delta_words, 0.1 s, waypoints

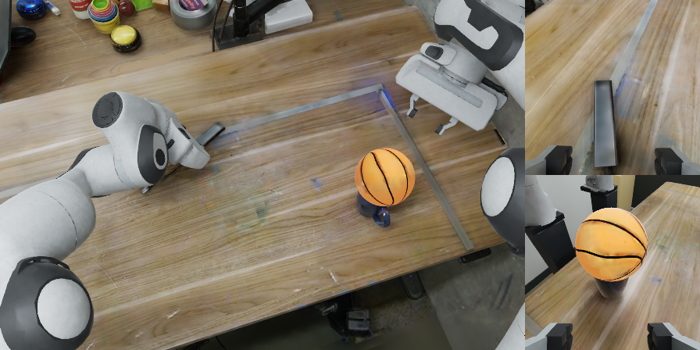R 342 811 525, -41 77 -50, -78 0 63, 53. L -172 935 557, 38 87 31, 65 -1 -76, 58. Camera 1014, 0 90 44, 100 0 0

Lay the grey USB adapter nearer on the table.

R up 1 tipright 1 open 1 L right 17 down 42 away 28 tipaway 1 open 2
